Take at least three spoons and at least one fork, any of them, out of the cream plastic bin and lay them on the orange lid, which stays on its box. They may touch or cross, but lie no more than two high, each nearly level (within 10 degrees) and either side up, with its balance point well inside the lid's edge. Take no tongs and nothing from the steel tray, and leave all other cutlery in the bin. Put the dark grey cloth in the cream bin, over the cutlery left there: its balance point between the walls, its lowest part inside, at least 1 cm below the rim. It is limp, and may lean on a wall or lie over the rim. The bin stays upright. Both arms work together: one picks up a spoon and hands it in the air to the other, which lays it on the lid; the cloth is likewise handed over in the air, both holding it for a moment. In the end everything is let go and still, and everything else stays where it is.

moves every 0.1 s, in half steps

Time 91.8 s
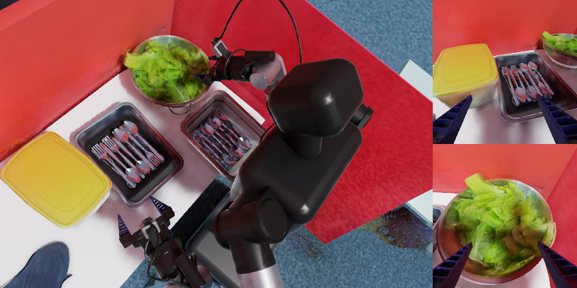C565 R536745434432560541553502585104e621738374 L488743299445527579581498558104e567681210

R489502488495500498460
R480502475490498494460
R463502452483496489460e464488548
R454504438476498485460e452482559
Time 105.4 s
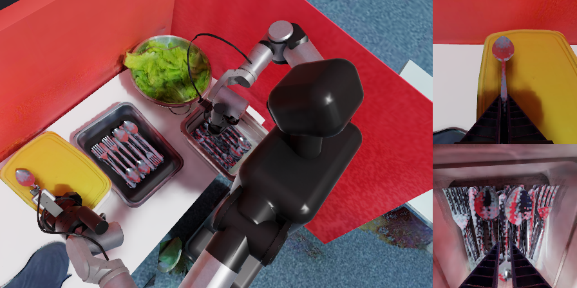C565 R563776381509599510567486573018e591685423 L423757304437560549561500579012e509688225

L496496502
L498496501
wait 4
R503514501 L501508502
R504530500 L501518502
R507530501 L500522500
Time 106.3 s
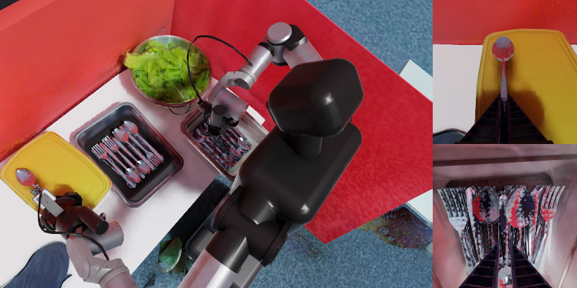C565 R563780381509599510567486573018e591687422 L423758304437559549561500579012e509689225

R505524502 L499516498
R503516501 L498510501
R503510501 L500508500
R500504500500500500482 L500504500500498500514
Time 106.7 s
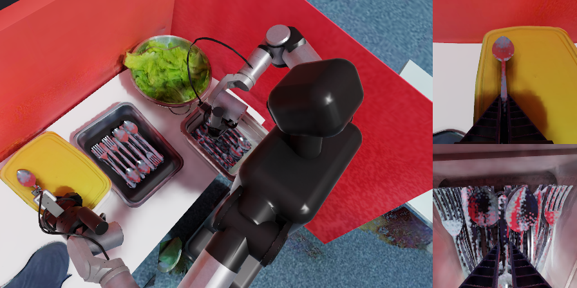C565 R564783381509599510567486573015e591688422 L423760304436559549561500579012e509691226

R500502500500500500482 L500502500500498500513
R500500500500500500488 L500500500502500499511
R500500500500500500488
R500500500500500500488
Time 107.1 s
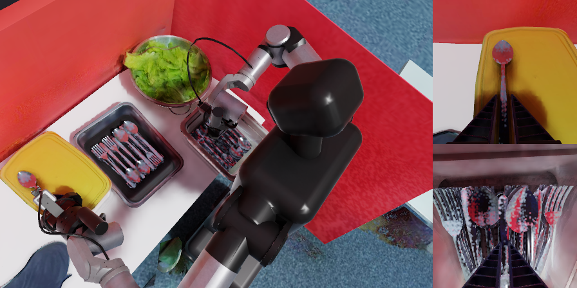C565 R564783381509599510567486573012e591688422 L422760304436559550561499579024e509690226

hold
hold
R499486498 L502480499
R498472496 L500458500
R493444495 L521440523500506500511
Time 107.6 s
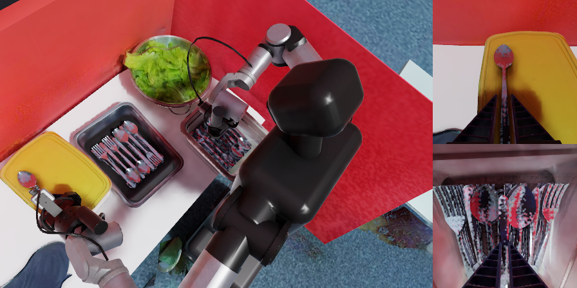C565 R564779381510599510567486573012e590686422 L423755304437560549561499579026e509687225

R490424494 L547440541500514500511
R472406490501508502490 L576456571500524500506
R457396487501516502490e475462495 L592476585500530500500
R432418482501528502490e462474484 L602488591502532499500
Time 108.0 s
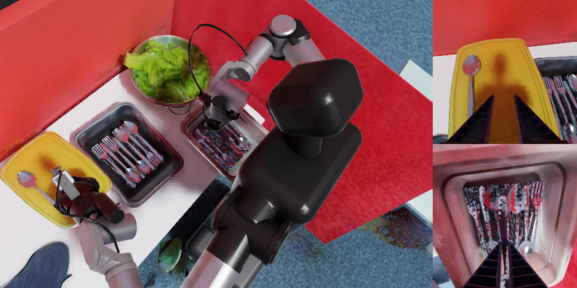C565 R559762378511599509573485567012e586679422 L438747318446560559573500568034e508682224

R419444480499540503490 L601492589500532500500
R416464483501544502490 L604492590500532500500
R418474487501544502490 L606492589502532499500
R420484486501544502490 L608494585502534499500
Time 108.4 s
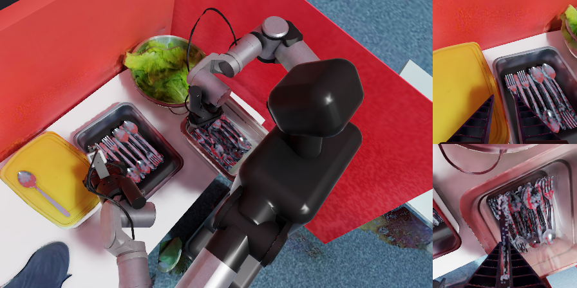C565 R542755374513599506590486541012e577677416 L459746335460560570587500550034e506684226

R420488486500546500490 L611494582500536500500
R422490485500544500490e456486460 L614494575500538500500
R422490485500544500490e458484459 L619492571502538499500
R425492487501542502490 L622494560502540499500
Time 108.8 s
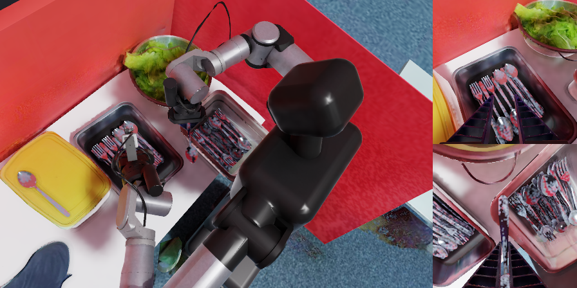C565 R527754370514599501598486511012e569675408 L483746350480560577597500525034e502688231

R430494487500542500490 L626496551502542499500
R442492488500534500490 L628498536502542499500
R450492490500528500490 L631500526502544499500
R473494496500514500490 L603518523502534499500
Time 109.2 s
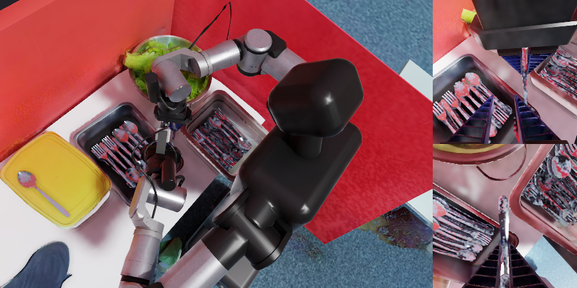C565 R516753368514599499598486490012e563675400 L508746356503560580600500496034e499690236

R493494499 L571536523502522499500
R500496500 L534542518499510498500
R499496498 L511536512
R499496498e498486501 L499518507500500500466
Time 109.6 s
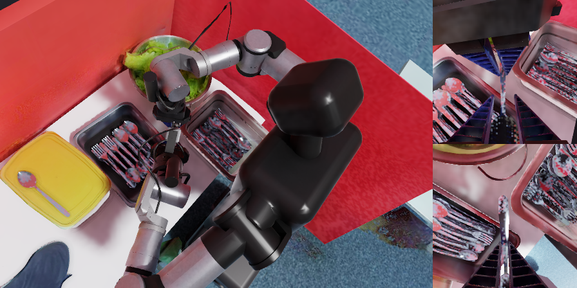C565 R515753367514599498598486489013e563675400 L515753359509560580599499489027e500698240

R499496498e501486502 L499506503500500500466
R500498504 L498498501500500500480
L500498500500500500489
L500500500500500500489
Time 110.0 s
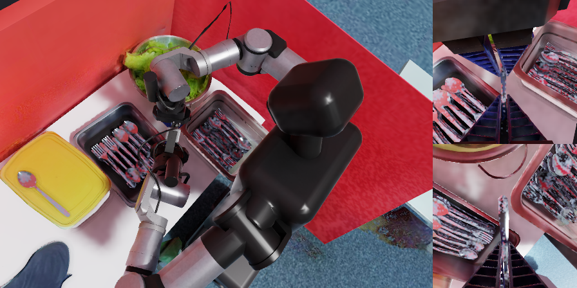C565 R515753367514599498598486489012e562674400 L515754360509560580599500489012e500698240

L500500500500500500489
hold
hold
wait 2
R499500503500502500514
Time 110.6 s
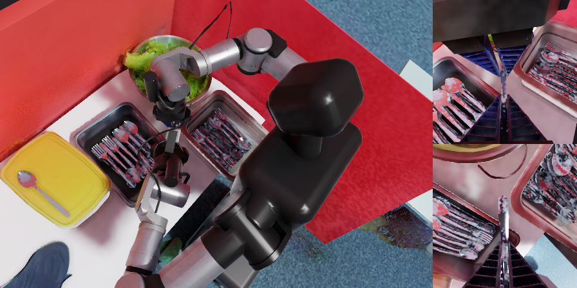C565 R515753367514599498598486489013e562674400 L515754360509560580599500489012e500698240

R499500503500502500506
hold
R501500493
R501500493
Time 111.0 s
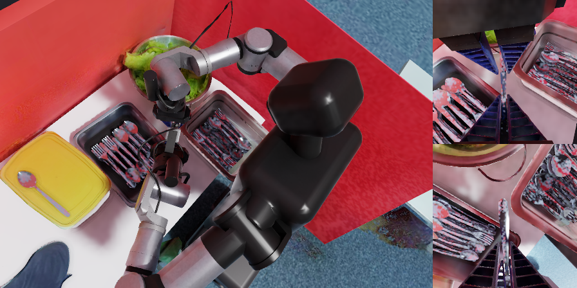C565 R515753368514599499598486488018e563674400 L515754360509560580599500489012e500698240

R500500496
hold
R498486496 L500508500
R496472497 L500516500
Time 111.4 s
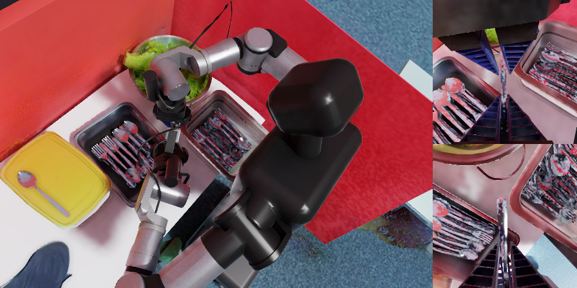C565 R515751367514599498598486488018e563673401 L515755360509560580599500489012e500698239

R514478506500488500500 L475506491500492500490
R537494514500478500500 L448492482500484500490
R561504517502466499500 L418480473500476500490
R575506522502460499500 L404476467500470500490
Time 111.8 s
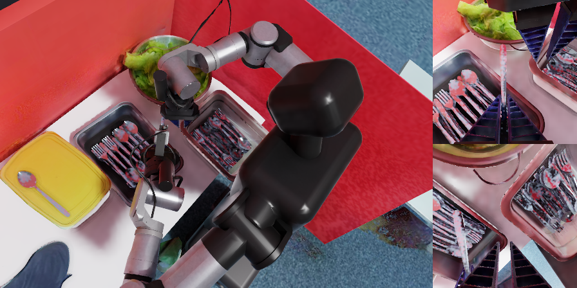C565 R524749370514599501599486506018e567671406 L503753356499560580600499502012e501694236

R582508522501456497500 L391478460501466502490
R586512525501454497500 L391480456501466502490
R587516524501454497500 L390484450500464500490
R587518524501454497500 L390484450500464500490
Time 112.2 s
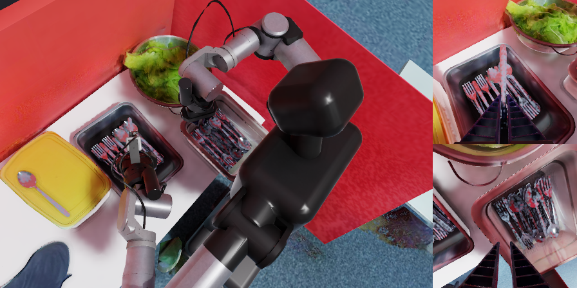C565 R541752376514599506591484538018e576672415 L480749347479559578596499527012e504688230

R587526524501454497500 L391488444500464500490
R588534526501454497500 L392490442500464500490
R588554526499456498500 L393494439498464501490
R588570526499458498500 L392496437498464501490
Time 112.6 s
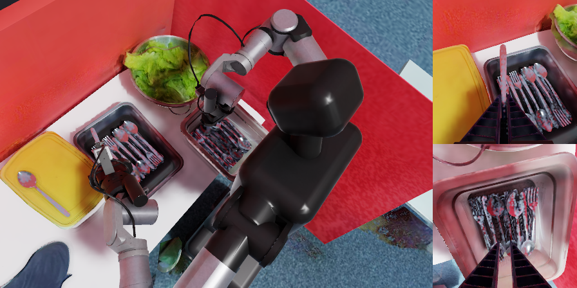C565 R558760382512599512574484565018e586674422 L458746335460560570586499550012e506686227

R572578521501472497500 L395498434500464500490
R551580516501484497500 L396498431500464500490
R528566510499492498500 L398504432498464501490
R517550507 L399510433499464503490
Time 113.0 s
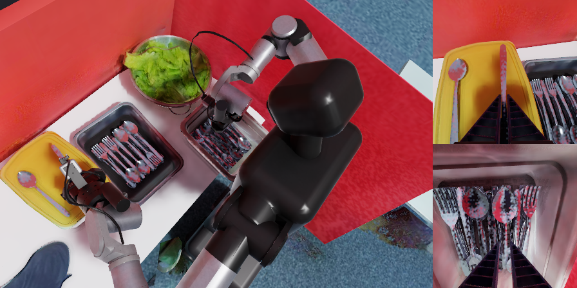C565 R566774385511598513566483573018e591681424 L437747322444560557571500570012e508688226

R505526504 L419524446501472502490
R503510501 L435538458502478499490
L465544476502486499490
L484540491
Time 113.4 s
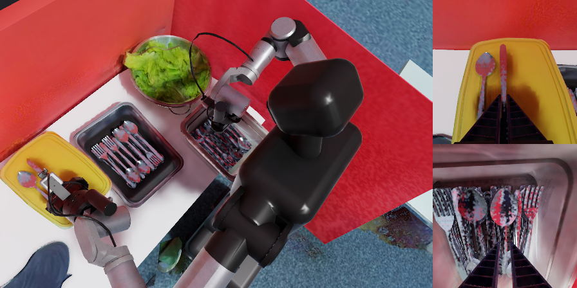C565 R567776385512598513567482573018e592682424 L426754314436559549561500579012e508694228

L497522499
L497506499
hold
hold
R503514501 L499508503
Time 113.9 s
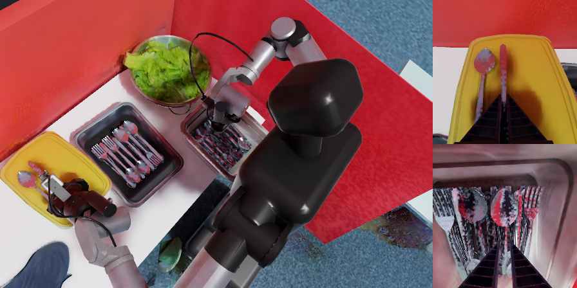C565 R566777385511598513566483573018e592682424 L426756314436559549561499580012e509696229

R505528502 L499516503
R508530502 L500520500
R506524503 L500514500
R504516503 L500510500
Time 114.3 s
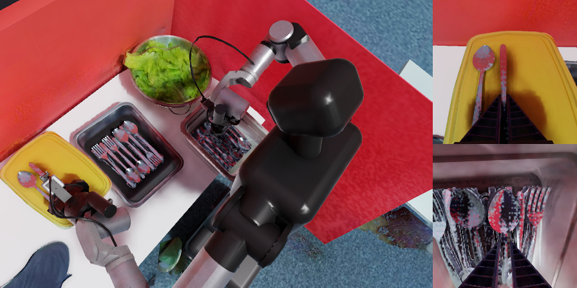C565 R567782386512598513566483573018e592685424 L426759314436559549561499580012e509698230

R503510501 L501506502
R500504500500500500482 L498504501500500500514
R500502500500500500482 L499502503500500500513
R500500500500500500488 L501500502500500500511
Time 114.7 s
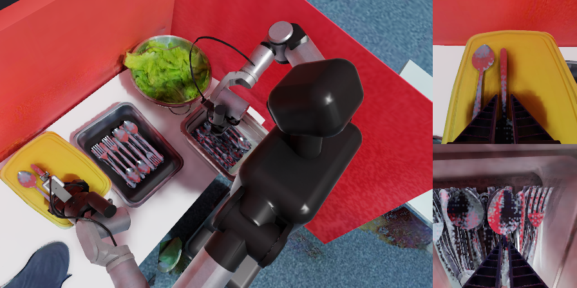C565 R568783386512598513566483573013e592686424 L426760314436559549561499580023e509699230

R500500500500500500488
R500500500500500500488
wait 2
R499486498 L500482500
R496472497 L500462500
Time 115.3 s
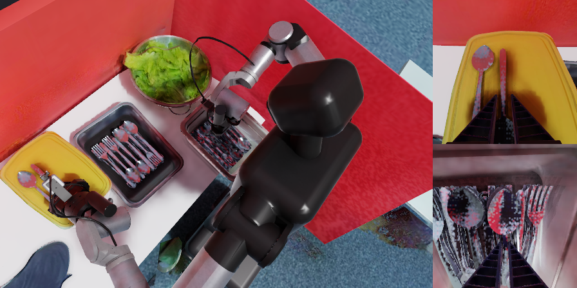C565 R568782386512598513566482573013e592685424 L426758314436559549561499580024e509697229

R490444494 L519442515500506500510
R487424493 L540438529500514500510
R470408486501508502490e488466499 L569454554500524500506
R456398480501516502490e477466494 L590474568498530501500
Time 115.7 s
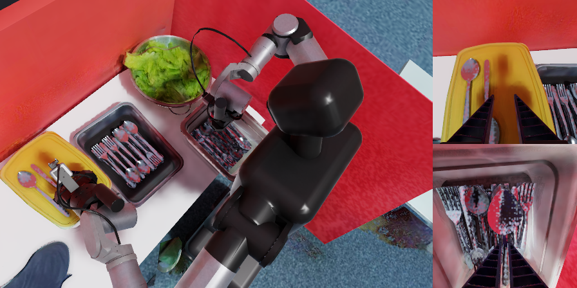C565 R565766383514598512569482570013e590679424 L436747322442559556570500572033e507690227

R430418474499530503490 L605490574500534500500
R414442475502540504490 L605496574500534500500
R414464478501544502490 L606498573499534498500
R414474478501544502490 L606494573500536500500
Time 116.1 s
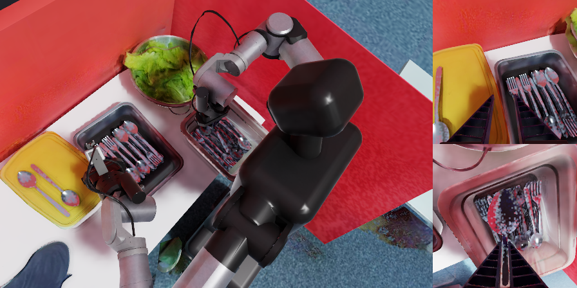C565 R549756377516598508586482548013e580675418 L457746337458560568585500553034e506690228

R417484480501546502490 L608494567500536500500
R418488478500544500490 L611494564502536499500
R419490480500544500490 L614494557500538500500
R419490480500544500490e456488455 L618496553500538500500
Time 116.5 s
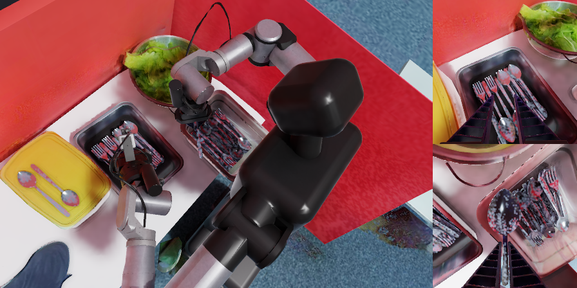C565 R533754372518598503597482519013e571675410 L480746349477560577596500529034e503690231

R423490482500544500490e458486454 L622496542500540500500
R425492483501542502490 L625498531502542499500
R441494486501534502490 L622500521502540499500
R451492488500526500490 L621504515499538498500
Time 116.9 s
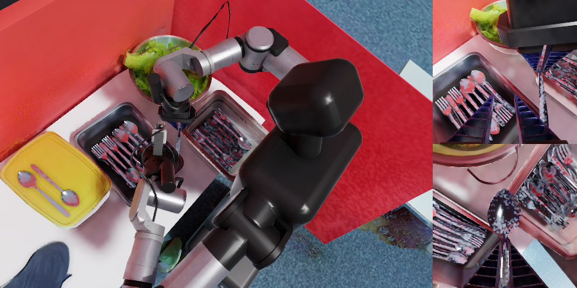C565 R520753369517598499598482493013e564674402 L505746355499560580600500501034e501692234

R471494493500514500490 L591522518499530498500
R491494496 L560540520500520500500
R500496500 L526542515500508500500
L507534510
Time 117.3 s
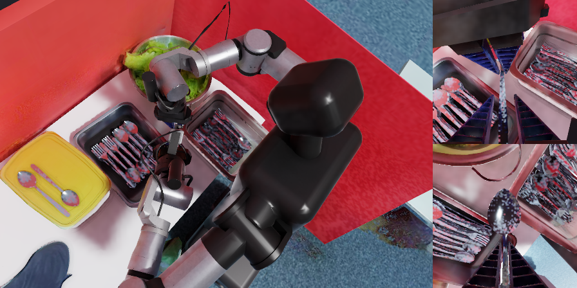C565 R517753368517598498598483489013e562674399 L517752358510560580599500488034e501698238

L497518504500498500467
L499506503500500500467
L500502500499500498480
L500500500500500500489
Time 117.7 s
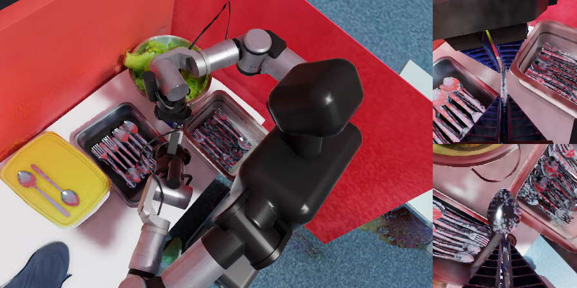C565 R517753368518598499598482489013e562674399 L516754359509559580599500488012e502699239

L499502498500500500489
L499502498500500500489
hold
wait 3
R499500498498500501514
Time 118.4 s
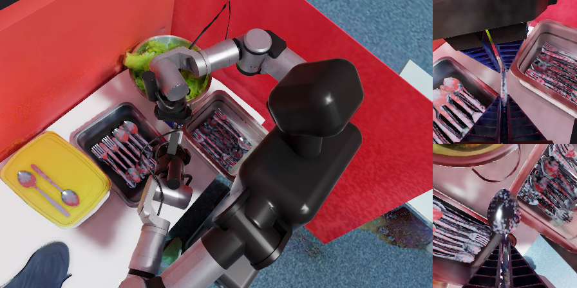C565 R517753368517598498598482489013e562674400 L516753359509559580599500488012e502699238

R499500498498500501506
hold
R502504504
R502502504
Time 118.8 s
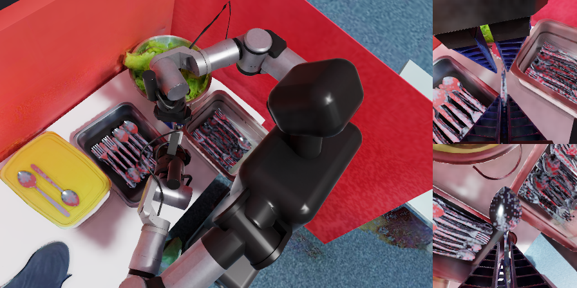C565 R517752367517599497598483489019e562674400 L517754358510559580599500488012e502699238

R502502504
R502502504
R499488503 L498506501
R496474502 L500514500
R510480502499490503500 L474506493500492500490
R526494502498478505500 L447492485501482497490
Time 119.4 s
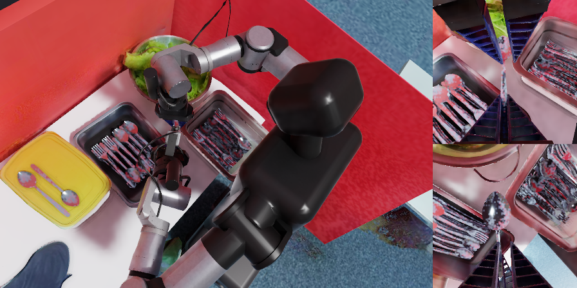C565 R519750369516599498598484493019e564672402 L513755357506560580600500492012e502699237

R547504502498466505500 L414478478500474500490
R556506502497460506500 L399476472500470500490
R563510503498458508500 L389476466501466502490
R565514504498456508500 L385478459500464500490
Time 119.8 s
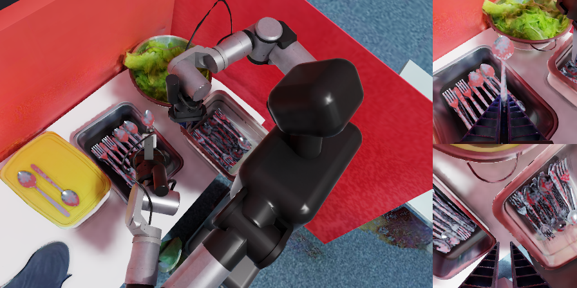C565 R530751370511599501597489521019e571672411 L492750351488560579599500515012e504692232

R567518503497454506500 L385480454500462500490
R567520503497454506500 L386482452500460500490
R567528503496454509500 L390488445500460500490
R567534503496456509500 L388490442501458502490
